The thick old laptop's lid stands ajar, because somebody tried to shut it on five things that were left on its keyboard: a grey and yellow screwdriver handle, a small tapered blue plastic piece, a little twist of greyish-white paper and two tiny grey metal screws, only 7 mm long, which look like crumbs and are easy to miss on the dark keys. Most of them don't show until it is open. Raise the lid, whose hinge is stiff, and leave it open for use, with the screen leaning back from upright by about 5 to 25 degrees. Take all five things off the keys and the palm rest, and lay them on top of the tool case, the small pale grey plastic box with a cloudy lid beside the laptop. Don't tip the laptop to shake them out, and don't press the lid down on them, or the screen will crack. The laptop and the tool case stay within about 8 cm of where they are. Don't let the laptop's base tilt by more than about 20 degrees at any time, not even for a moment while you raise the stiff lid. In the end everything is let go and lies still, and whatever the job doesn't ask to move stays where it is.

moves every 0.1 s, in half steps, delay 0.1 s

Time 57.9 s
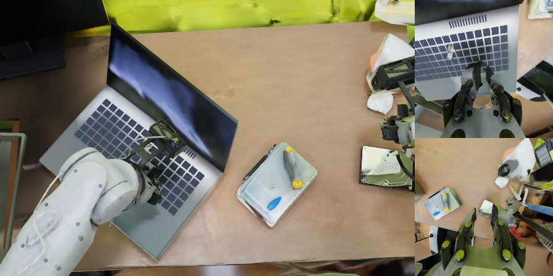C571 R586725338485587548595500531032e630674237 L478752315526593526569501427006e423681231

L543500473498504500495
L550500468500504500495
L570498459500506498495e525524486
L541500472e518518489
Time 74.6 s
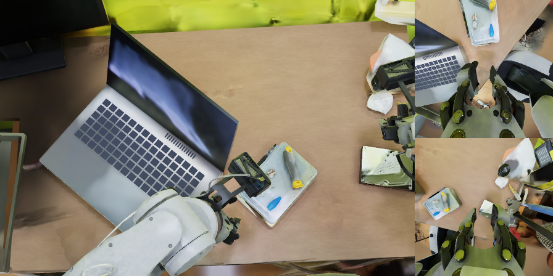C571 R586725338485587548595500531032e630674237 L512736297535590528561500421022e428684231

done
